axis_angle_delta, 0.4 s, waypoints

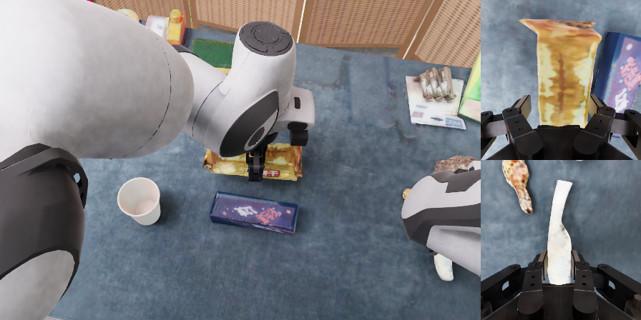R 379 -369 44, -2 1 -100, -2 -100 -1, 28. L 484 2 73, -1 2 -100, -99 -17 1, 71. Camera 99 -42 823, 45 8 -89, 18 -98 0

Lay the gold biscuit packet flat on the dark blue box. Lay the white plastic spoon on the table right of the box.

right position: -2.5 7.5 0.3; rotation: -0.06 -0.98 -0.21 1.1; gripper: 0.0
left position: -5.6 -1.3 0.0; rotation: -0.13 -0.13 -0.98 6.4
